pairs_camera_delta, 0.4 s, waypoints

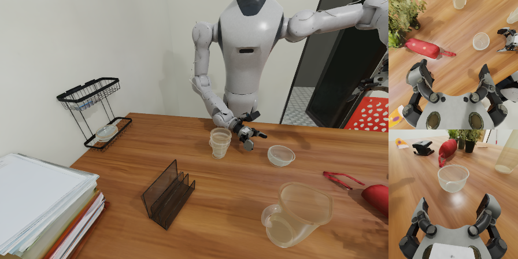R 322 68 747, 66 54 -52, -75 40 -53, 120. L 588 -73 513, -42 90 13, -68 -41 61, 113. Camera 565, -4 -81 -58

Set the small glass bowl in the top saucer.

R: position x=+71 y=+47 z=-53 rotation rx=-1.7 ry=+0.3 rz=-3.1 grip=+1 | L: position x=+0 y=+0 z=+0 grip=+1
